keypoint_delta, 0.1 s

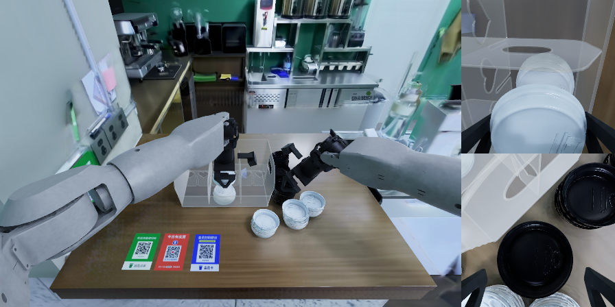R 209 537 585, -37 86 34, 71 2 71, 89. L -21 529 603, -1 99 13, 1 13 -99, 80. Base. Camera 635, 0 58 81, 100 0 0

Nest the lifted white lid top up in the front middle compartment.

R501503501496500498503500504 L501518498500498503500502493 B500500500
